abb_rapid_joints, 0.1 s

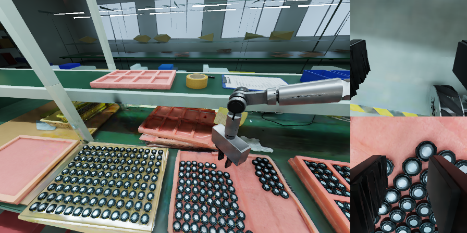R joints 65 71 -44 -66 120 72 123, 692 -208 110, 4 -10 -99, -90 -44 1, 33. L joints 69 101 -102 -80 13 44 -19, 404 450 -331, 23 1 -97, 1 -100 -1, 72. Base. Camera 367 -1 585, 82 2 -57, 1 -100 -2
T_ROB_R: MoveAbsJ [64.5,70.7,-44.4,-65.7,120.3,72.3,122.7], vmax, fine, tool0;
T_ROB_R: g_MoveTo 32.7;
T_ROB_L: MoveAbsJ [68.6,100.9,-101.9,-79.7,12.8,44.1,-18.6], vmax, fine, tool0;
T_ROB_L: g_MoveTo 72.0;
Set_base [0.0,0.0,0.0];

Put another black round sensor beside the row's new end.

T_ROB_R: MoveAbsJ [69.1,67.4,-45.9,-75.5,119.6,70.4,127.1], vmax, fine, tool0;
T_ROB_R: g_MoveTo 32.2;
